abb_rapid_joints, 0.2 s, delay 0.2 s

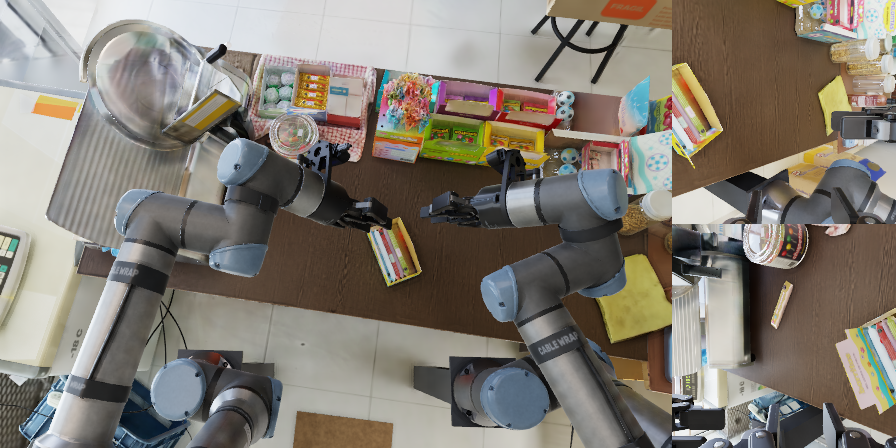R joints -66 -63 -126 -54 127 40, 338 -158 342, 10 70 -70, -9 -70 -71, 33. L joints -101 -73 -111 -83 45 -6, 310 -51 360, -9 -70 -71, -8 -70 71, 51. Camera 66 6 1203, 28 2 -96, 3 -100 -1
T_ROB_R: MoveAbsJ [-66.3,-63.1,-125.8,-53.7,127.3,40.0], vmax, fine, tool0;
T_ROB_R: g_MoveTo 32.6;
T_ROB_L: MoveAbsJ [-100.9,-72.9,-111.0,-82.6,45.0,-5.6], vmax, fine, tool0;
T_ROB_L: g_MoveTo 50.5;

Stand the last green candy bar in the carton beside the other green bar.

T_ROB_R: MoveAbsJ [-66.3,-63.1,-125.8,-53.7,127.2,39.9], vmax, fine, tool0;
T_ROB_R: g_MoveTo 32.0;
T_ROB_L: MoveAbsJ [-96.9,-79.8,-116.1,-71.4,58.1,7.0], vmax, fine, tool0;
T_ROB_L: g_MoveTo 51.1;
